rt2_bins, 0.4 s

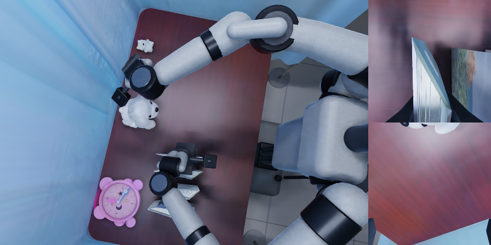R 505 -110 316, -9 -13 -99, 83 -56 0, 90. L 325 109 171, -34 -2 -94, -7 100 1, 22. Camera 349 113 1085, 3 -14 -99, -98 -18 -1

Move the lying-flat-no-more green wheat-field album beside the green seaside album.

0 128 128 128 128 128 128 0 129 127 124 130 127 128 135
